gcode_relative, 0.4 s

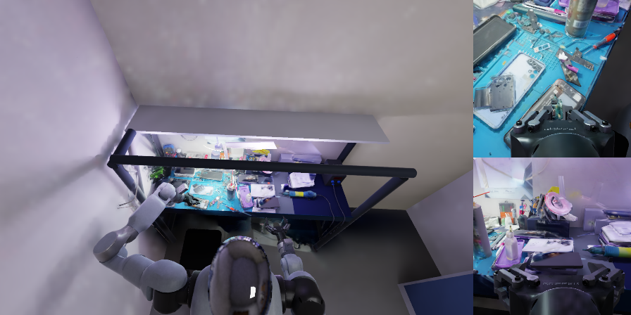R 416 -219 109, 95 14 -29, 15 -99 0, 102. L 521 271 39, 26 -46 -85, -86 -51 0, 18. Camera -64 15 1239, 64 1 -77, 4 -100 2

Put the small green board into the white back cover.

T2 G91 G1 X29.9 Y-9.3 Z0.0 A0.1 B0.2 C2.5 S11.2
